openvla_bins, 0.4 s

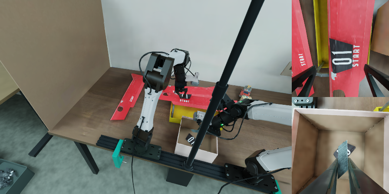R 277 174 736, -48 57 67, 25 -64 73, 16. L 225 -33 891, 28 77 58, -20 64 -75, 93. Camera 725, 0 -74 -67

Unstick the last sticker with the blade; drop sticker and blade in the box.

128 128 128 128 128 129 1 128 128 128 128 129 128 255
